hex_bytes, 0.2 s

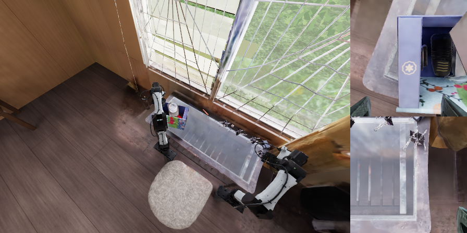R 613 855 194, 27 88 38, 83 0 -56, 98. L -139 945 709, -2 97 24, 96 8 -26, 66. Camera 1156, 0 85 52, 100 0 0

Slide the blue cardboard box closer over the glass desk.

8008008008008008000007DD7FD8F57B773E7FF573
